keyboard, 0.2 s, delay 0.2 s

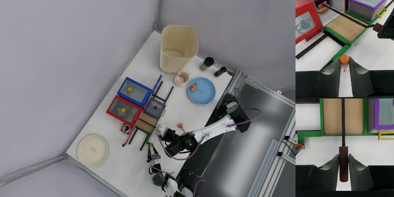R 91 909 -48, -63 68 37, 47 -3 88, 18. L 18 924 -136, -24 15 96, 97 0 24, 16. Camera 986, 0 98 18, 100 0 0

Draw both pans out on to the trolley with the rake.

R> d1 f1 s1 x18 L> x7
